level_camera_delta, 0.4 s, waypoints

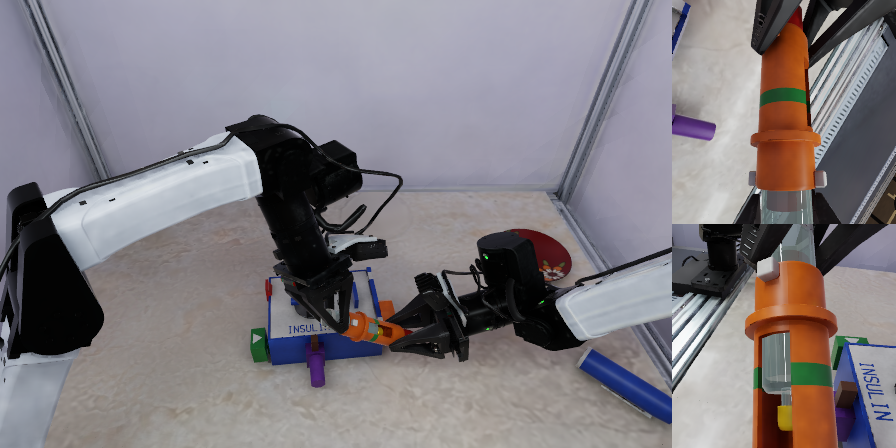R 82 524 379, -96 22 -15, -17 -7 98, 32. L -4 464 360, 35 87 -35, 52 -49 -70, 26. Camera 665, 0 64 77, 100 0 0

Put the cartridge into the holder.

R500500500500500500468 L500500500500500500514
